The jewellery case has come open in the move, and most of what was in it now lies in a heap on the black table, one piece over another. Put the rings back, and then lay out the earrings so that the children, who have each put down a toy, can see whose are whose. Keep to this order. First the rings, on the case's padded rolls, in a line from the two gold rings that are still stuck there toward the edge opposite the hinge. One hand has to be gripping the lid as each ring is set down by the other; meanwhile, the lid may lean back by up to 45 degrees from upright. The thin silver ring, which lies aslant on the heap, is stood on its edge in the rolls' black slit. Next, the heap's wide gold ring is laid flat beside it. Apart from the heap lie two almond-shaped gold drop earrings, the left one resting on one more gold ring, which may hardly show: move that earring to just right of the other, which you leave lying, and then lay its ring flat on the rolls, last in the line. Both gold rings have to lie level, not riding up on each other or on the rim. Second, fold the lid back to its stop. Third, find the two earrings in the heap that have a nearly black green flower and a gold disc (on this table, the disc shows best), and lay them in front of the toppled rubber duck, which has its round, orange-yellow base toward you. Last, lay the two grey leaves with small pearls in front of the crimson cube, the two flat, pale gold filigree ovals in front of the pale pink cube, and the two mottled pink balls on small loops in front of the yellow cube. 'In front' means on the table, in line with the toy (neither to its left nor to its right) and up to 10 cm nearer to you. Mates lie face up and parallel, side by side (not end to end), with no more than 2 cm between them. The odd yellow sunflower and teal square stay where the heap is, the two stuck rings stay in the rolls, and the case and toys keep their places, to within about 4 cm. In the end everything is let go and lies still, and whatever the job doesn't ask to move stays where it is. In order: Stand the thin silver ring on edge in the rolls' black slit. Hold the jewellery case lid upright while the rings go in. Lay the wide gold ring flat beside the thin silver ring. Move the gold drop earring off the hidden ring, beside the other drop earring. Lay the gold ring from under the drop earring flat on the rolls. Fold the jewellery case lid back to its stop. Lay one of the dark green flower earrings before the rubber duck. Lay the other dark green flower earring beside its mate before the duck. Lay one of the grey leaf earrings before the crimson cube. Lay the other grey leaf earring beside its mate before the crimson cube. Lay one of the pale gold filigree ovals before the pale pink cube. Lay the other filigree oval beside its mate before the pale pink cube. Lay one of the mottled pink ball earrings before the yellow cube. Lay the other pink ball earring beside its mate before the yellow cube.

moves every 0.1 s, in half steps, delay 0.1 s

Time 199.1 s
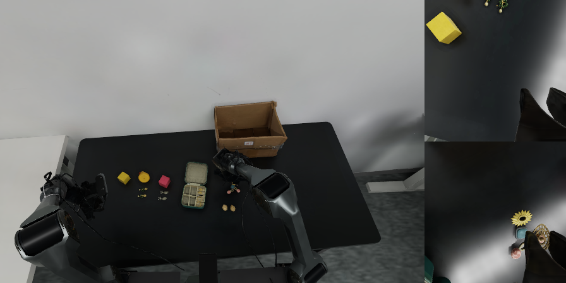C556 R524755367527596504590476462018 L394739335520598507539499408022

R543488480508550504500
R539490484510548506500
R539492486512548507500
R539492486512548507500
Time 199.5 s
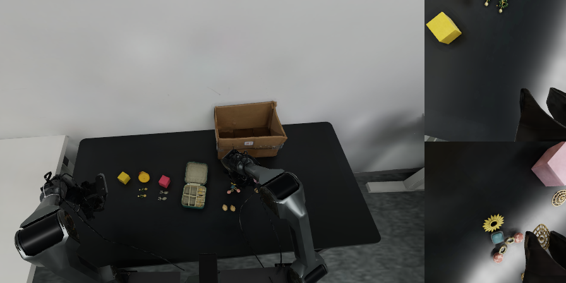C556 R532754363526596499577479439018 L394739335520598507539499408022

R539494486512548507500
R537494484510548508500
R537496484510548508500
R537496484510548506500
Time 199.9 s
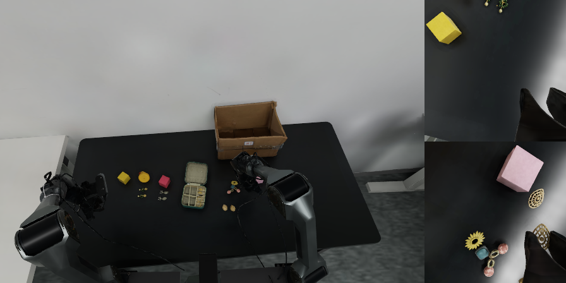C556 R538753360524597498561483423018 L394739335520598507539499408022

R537502486510550506500
R535506488512550507500
R533514487512548507500
R529518489510544506500
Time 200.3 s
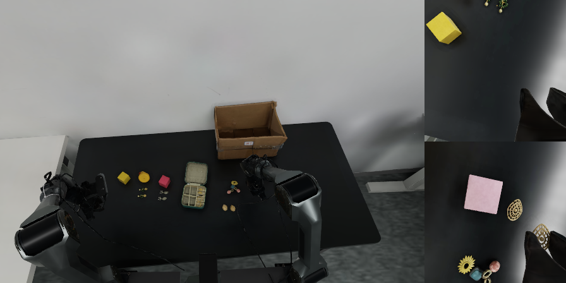C556 R545755356521598496536489407018 L394739335520598507539499408022

R520514495508532504500
R512514499506522504500
R506516500504516504500
R506518502504512502500
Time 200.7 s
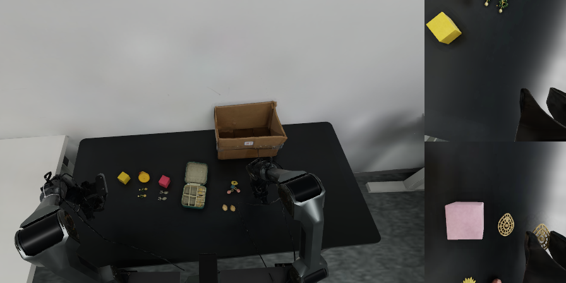C556 R548758355518598496520492402018 L394739335520598507539499408022

R504516500502508502500
R504516498
R504518500
R504520500
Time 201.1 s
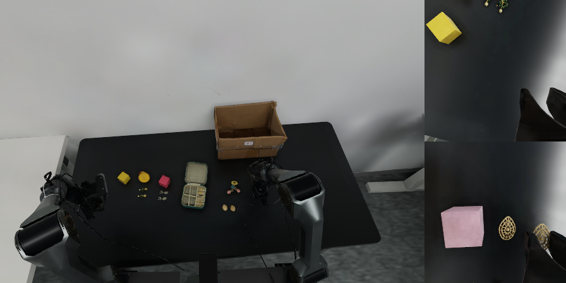C556 R549760355517598497516494402018 L394739335520598507539499408022

R504522500
R504518500
R504510500
R504506500
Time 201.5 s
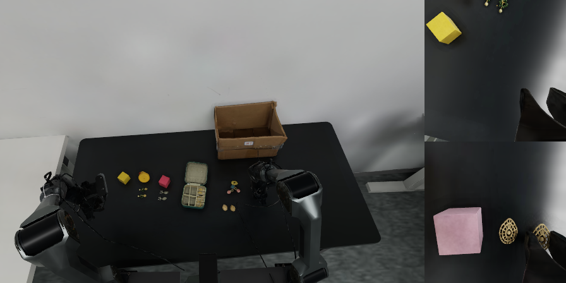C556 R549762355516599496516494401018 L394739335520598507539499408022

R504504500500502498514
R504504500500502498507
R504504500
hold
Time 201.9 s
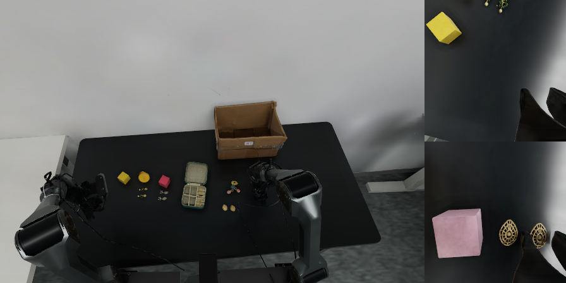C556 R549763355517599496515494401028 L394739335520598507539499408022

hold
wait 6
R500476500 L526496507500504498506
R500450500 L551494512500508496506
R514438493500492502500 L575492517500512494500
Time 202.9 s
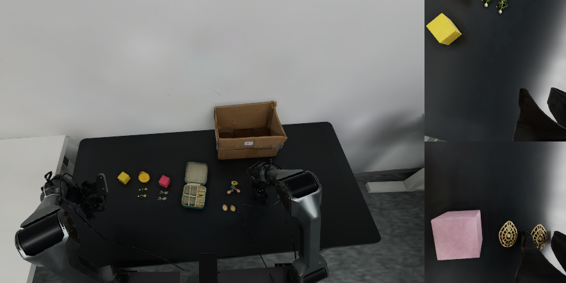C556 R549763354517598496515494401026 L394739335520598507538499408024

R527436487500484502500 L589492520500512492500
R533444481498480502500 L591492518498512490500
R543452472496474502500 L591492518498512490500
R551454468498470502500 L591492518498514490500
